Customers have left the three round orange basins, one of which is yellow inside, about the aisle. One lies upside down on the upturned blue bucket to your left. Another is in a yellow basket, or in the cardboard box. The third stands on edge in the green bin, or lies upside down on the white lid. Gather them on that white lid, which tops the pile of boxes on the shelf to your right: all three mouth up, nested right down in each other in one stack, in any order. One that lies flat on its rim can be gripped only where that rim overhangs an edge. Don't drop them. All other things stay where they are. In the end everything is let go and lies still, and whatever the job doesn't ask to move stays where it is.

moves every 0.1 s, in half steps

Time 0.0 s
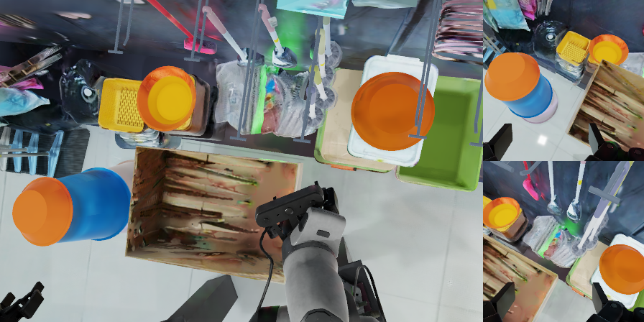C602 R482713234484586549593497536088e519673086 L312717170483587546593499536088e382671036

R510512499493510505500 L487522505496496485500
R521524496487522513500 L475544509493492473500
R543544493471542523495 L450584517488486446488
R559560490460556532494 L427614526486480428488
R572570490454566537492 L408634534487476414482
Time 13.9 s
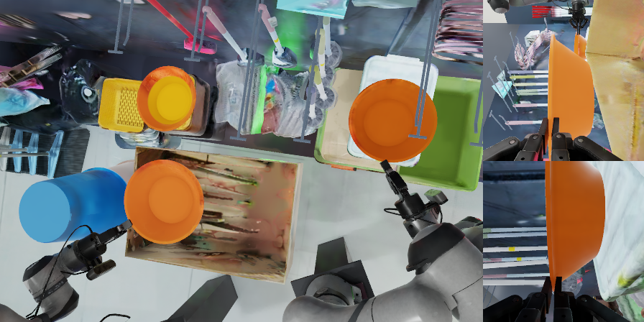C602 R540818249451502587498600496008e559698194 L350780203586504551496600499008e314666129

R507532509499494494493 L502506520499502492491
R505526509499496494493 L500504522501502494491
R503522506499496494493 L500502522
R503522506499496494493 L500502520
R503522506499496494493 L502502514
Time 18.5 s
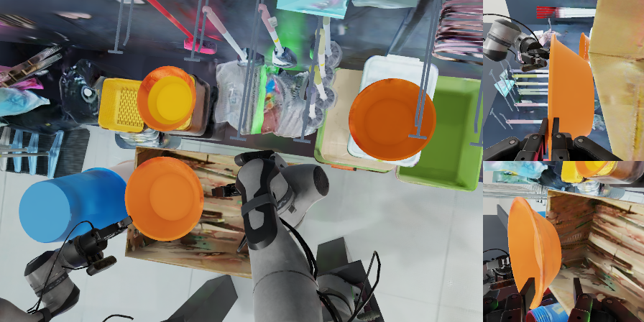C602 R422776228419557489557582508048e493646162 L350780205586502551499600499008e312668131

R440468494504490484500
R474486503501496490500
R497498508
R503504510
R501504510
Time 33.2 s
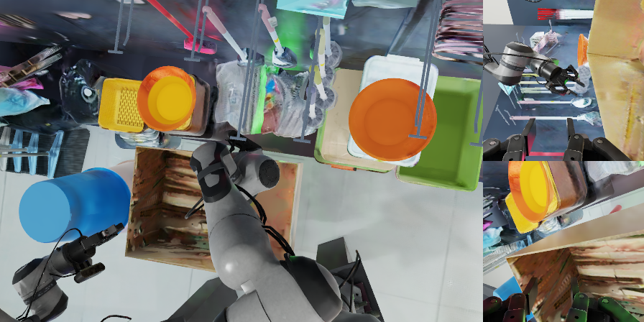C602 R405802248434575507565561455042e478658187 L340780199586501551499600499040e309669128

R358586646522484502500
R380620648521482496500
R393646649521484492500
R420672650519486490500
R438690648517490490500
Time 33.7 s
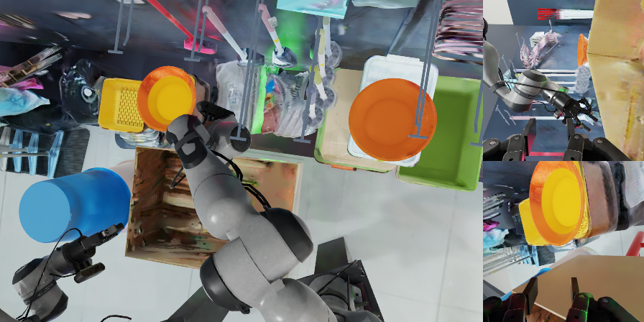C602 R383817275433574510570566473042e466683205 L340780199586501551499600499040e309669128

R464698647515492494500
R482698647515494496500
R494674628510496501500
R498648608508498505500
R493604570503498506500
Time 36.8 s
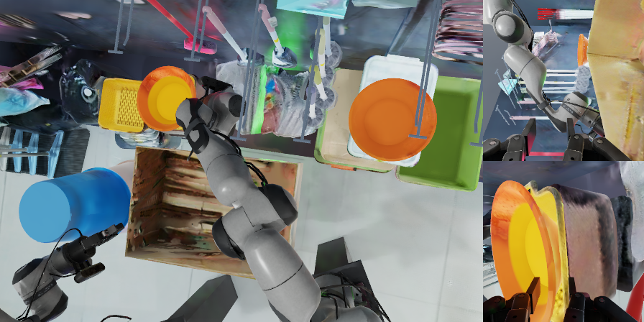C602 R372859302434574512572567480036e455738213 L340780199586501551499600499040e309669128

R490512521504502502464
R494506519504502502464
R494504515502502502466
R495506512502500502475
R497506508502500500484
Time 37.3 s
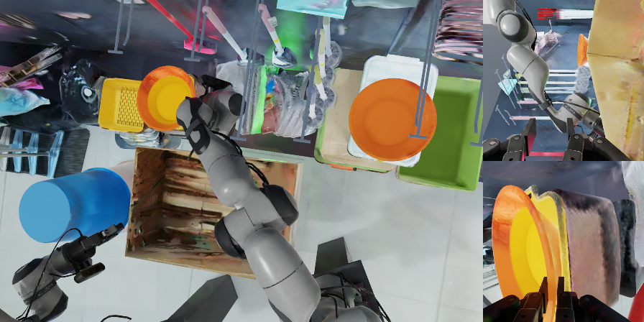C602 R372859304433574513571568480013e455741212 L340780199586501551499600499040e309669128

R497506506502500500488
R500504502502500500488
R500504500500500500488
hold
hold
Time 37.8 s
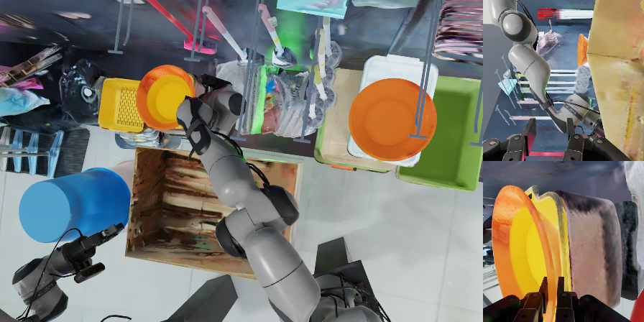C602 R371859305433573514571568481013e455743212 L340780199586501551499600499040e309669128

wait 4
R502490498
R502478496
R503450494
R503424490
R502386480
R503356472
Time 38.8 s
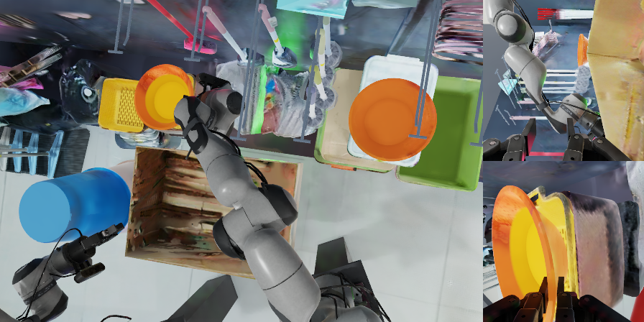C602 R371854305433573513571568480013e455737212 L340780199586501551499600499040e309669128

R506354464
R507364456
R511402455
R514436459
R514462465
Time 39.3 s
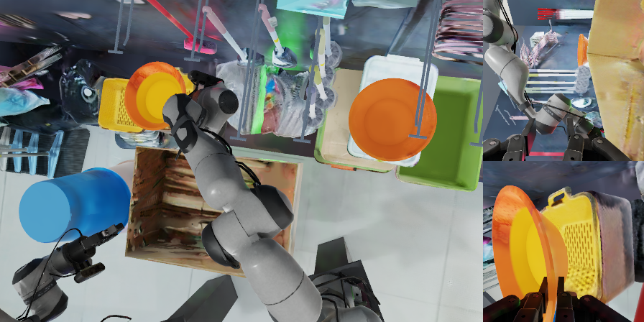C602 R370838303434574513571568480013e454719213 L340780199586501551499600499040e309669128

R511472473
R508474481
R505474487
R505480488
R507492489
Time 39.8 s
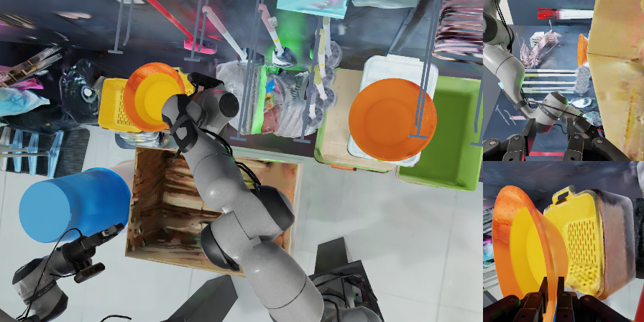C602 R371834301433573514570568481013e455713213 L340780199586501551499600499040e309669128

R505504488
R503510492
R500510498
R498506502
R497504506
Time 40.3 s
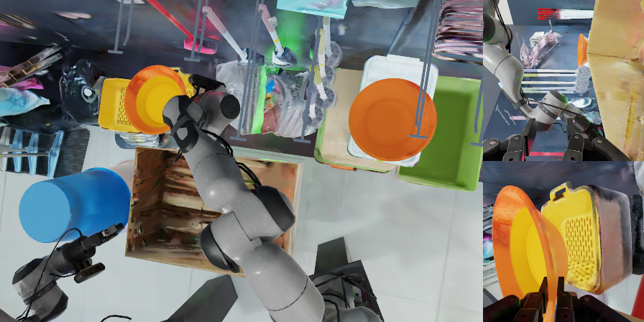C602 R372834299433573513571568480013e456712213 L340780199586501551499600499040e309669128

R497502508
R497502506
R497502506
R497502506
R495502506
R495502506
R497502506
R498504504
R498506504
R498506502
R498504502
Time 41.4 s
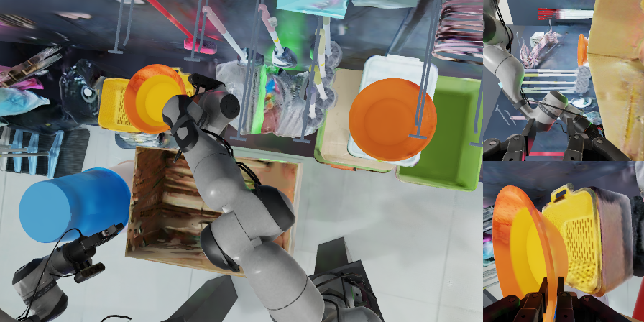C602 R372835300433573513571568480013e456712213 L340780199586501551499600499040e309669128

hold
hold
hold
hold
hold
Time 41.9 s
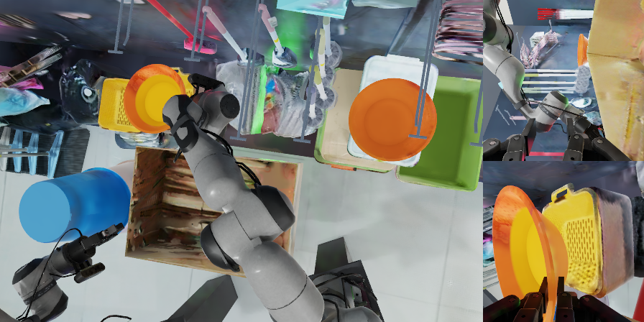C602 R371835300433573514571568481013e455712213 L340780199586501551499600499040e309669128

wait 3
R497476488492506497490
R488450477484510498490
R481402452472518497490
R478362425462524498490
R495334393457526503490
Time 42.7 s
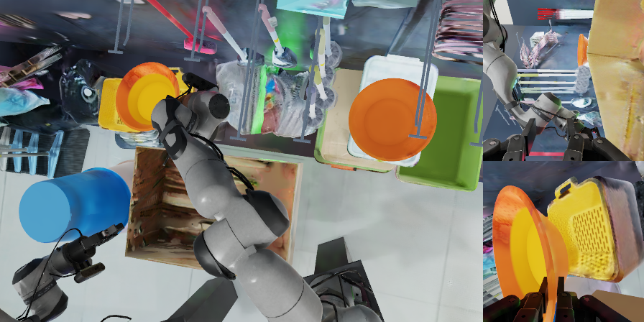C602 R366824297434574513566566464013e454705209 L340780199586501551499600499040e309669128

R516324367455526507490
R559338343458524514490
R591356329464522518490
R625386314472516515490
R645408306481508512490
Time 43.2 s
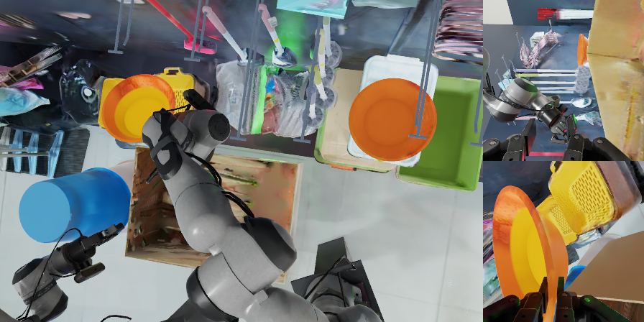C602 R369801280430571511553562442013e459679199 L340780199586501551499600499040e309669128

R663426308491500507490
R671434313500496504490
R679440328508490503490
R682442340512486503490
R688448359513484505490
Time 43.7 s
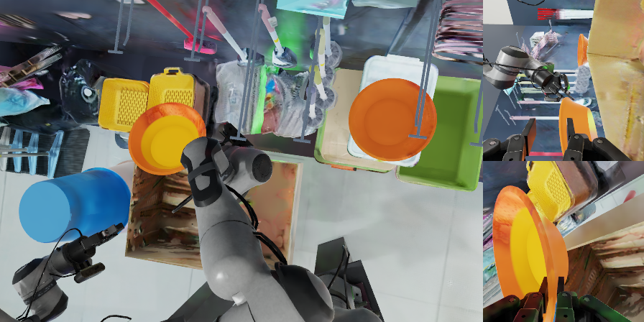C602 R401793252430570510553561441013e477656182 L340780199586501551499600499040e309669128

R693452374513484507490
R697460390513484509490
R698466401513482509490
R697472408513482511490
R694476414513484511490
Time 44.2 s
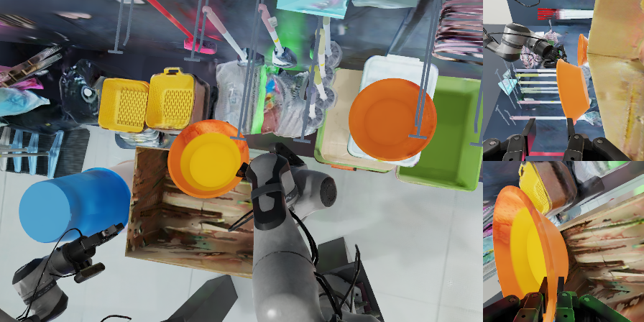C602 R434791240428569509555565448013e491648170 L340780199586501551499600499040e309669128

R690480420513488511490
R685484423513490511490
R679486427513492511490
R676488430513494509490
R674490434513496507490
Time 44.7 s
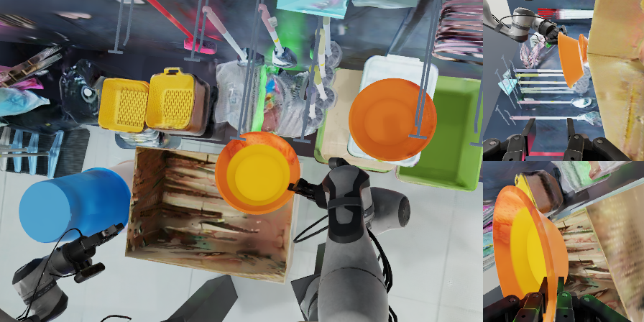C602 R472791230425566510555569453013e503646164 L340780199586501551499600499040e309669128

R672490438513500505490
R671492442514502501490
R671496448514504500490
R673500460513508495490
R676504471511510493490
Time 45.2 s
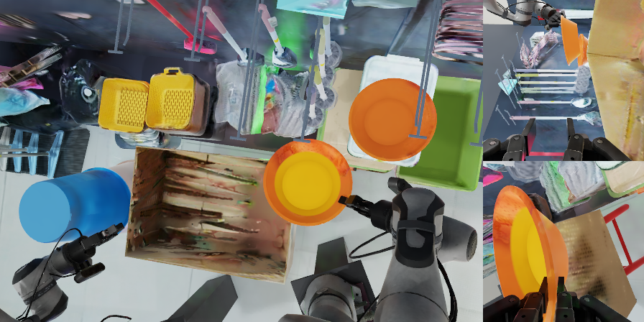C602 R512792221429568521554571455013e513646161 L340780199586501551499600499040e309669128

R678508493511514491490
R676510511511516489490
R664514548511522489490
R652518579511526491490
R626522620513532493490
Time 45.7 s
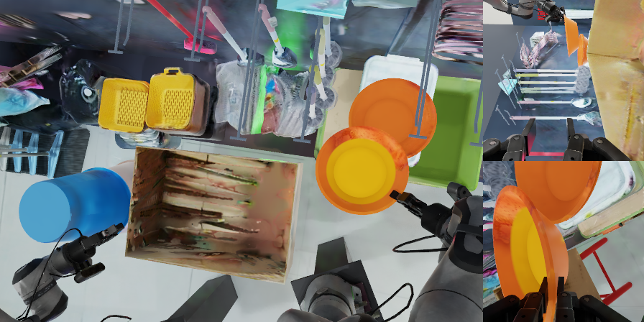C602 R546793228442572537552568449013e519650169 L340780199586501551499600499040e309669128

R607528644515534494490
R586540656513534493490
R572550659511534493490
R549570620507524495490
R530586580504516496490
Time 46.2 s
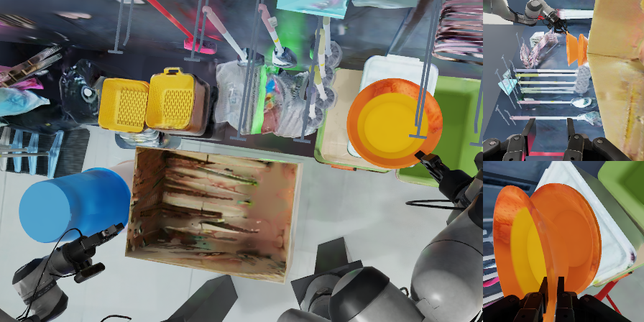C602 R561798255456571554543570443013e524658184 L340780199586501551499600499040e309669128

R516586540502506498490
R508578515
R506550505
R504524504
R501506506
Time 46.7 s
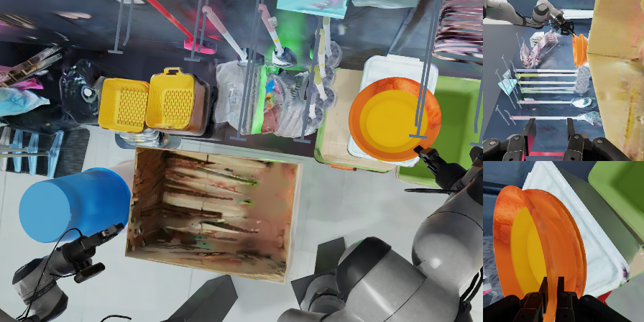C602 R563810257457573554542569440013e526666194 L340780199586501551499600499040e309669128

R499496506506500501490
R498494504506500501490
R496496502
R496496500
R496496500
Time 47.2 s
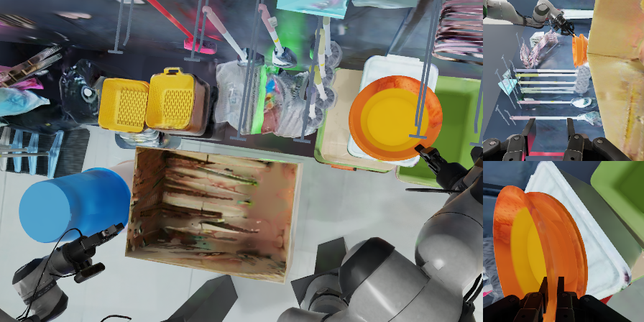C602 R563810258458572555542570442013e528666194 L340780199586501551499600499040e309669128

R494496499
R494496499
R494496497
R496496498
R496496498
R496496498
R496504498
R496514498
R496528500502500502490
R498540500
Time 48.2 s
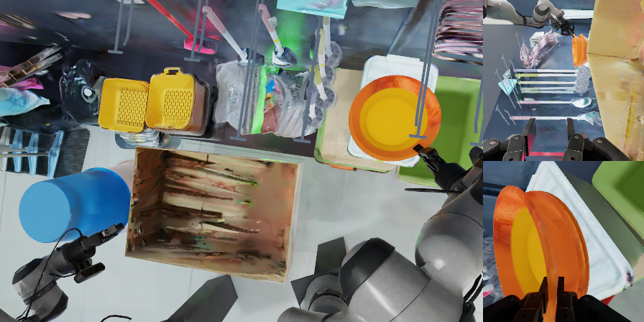C602 R562811259458571557541571443013e528666194 L340780199586501551499600499040e309669128

R500544500
R502544500
R504532504
R505522509
R507512513500498500514
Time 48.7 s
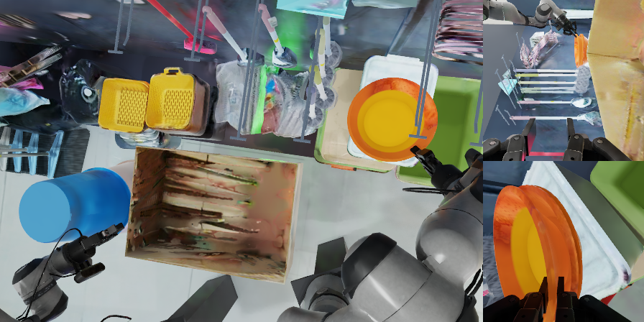C602 R561814258457570557541571443013e529668195 L340780199586501551499600499040e309669128

R507508513500498500512
R514502501500498500518
R521498488500498500516
R536486466500498500508
R548474445
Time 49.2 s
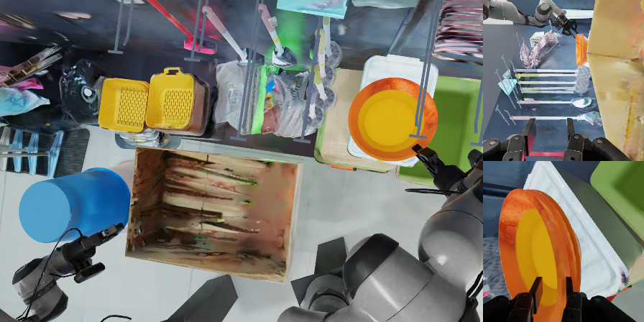C602 R564813257458570557541571443031e530667194 L340780199586501551499600499040e309669128

R561450418
R569430399
R559426404
R547430417
R522454446
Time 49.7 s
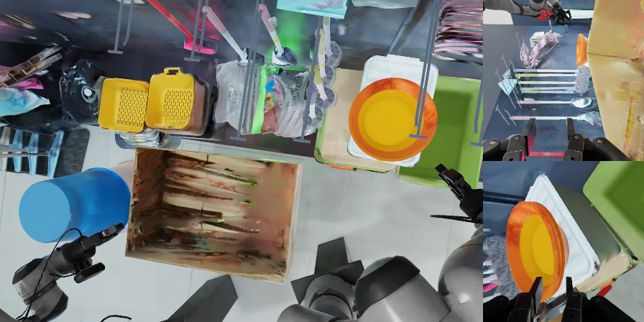C602 R577802242458569559542572445031e532662185 L340780199586501551499600499040e309669128

R503478470494498503500
R492498485492498503500
R489508489492496503500
R491510489490496503500
R493510491492496503500
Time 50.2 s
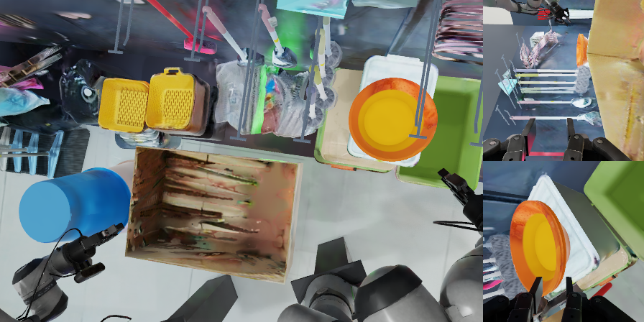C602 R576799240457569558542572445031e531660182 L340780199586501551499600499040e309669128

R497508494492498503500
R502506496
R506504497
R508504499
R508504501
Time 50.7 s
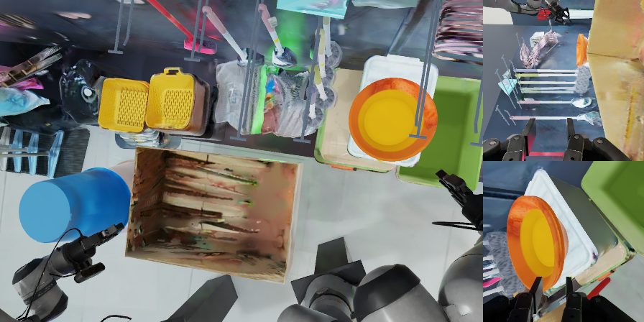C602 R575800239456570556541571443031e531660183 L340780199586501551499600499040e309669128

R506504503
R504504502
R504506500
R502504500
hold
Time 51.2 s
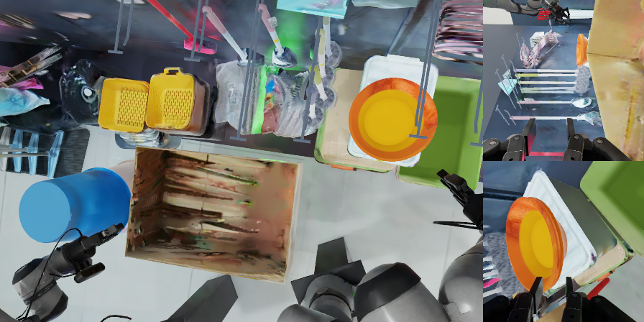C602 R576800239456571556541571443031e531660183 L340780199586501551499600499040e309669128

hold
hold
hold
hold
hold
